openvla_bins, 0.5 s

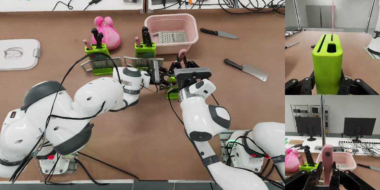R 168 -157 735, -6 -82 56, 100 -7 0, 24. L 176 -89 977, 94 3 33, 8 95 -32, 49. Camera 1035, -1 -32 -95

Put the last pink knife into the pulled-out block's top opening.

128 143 173 127 128 129 0 128 128 128 128 128 128 27
